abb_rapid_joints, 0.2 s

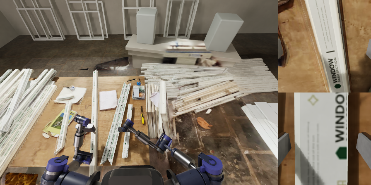R joints 147 -109 -125 -52 2 95 57, 478 84 50, 38 -2 -93, -6 -100 0, 70. L joints 58 83 -91 -108 -13 139 -20, 419 460 124, 0 -1 -100, -1 -100 1, 90. Camera -45 -30 1301, 65 -1 -76, -2 -100 0
T_ROB_R: MoveAbsJ [147.4,-109.4,-124.6,-52.0,2.4,94.9,57.3], vmax, fine, tool0;
T_ROB_R: g_MoveTo 69.9;
T_ROB_L: MoveAbsJ [58.0,82.8,-91.0,-107.6,-13.0,138.9,-20.1], vmax, fine, tool0;
T_ROB_L: g_MoveTo 89.6;

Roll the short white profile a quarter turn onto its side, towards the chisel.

T_ROB_R: MoveAbsJ [147.9,-109.1,-125.8,-51.6,3.5,94.8,58.6], vmax, fine, tool0;
T_ROB_R: g_MoveTo 43.3;
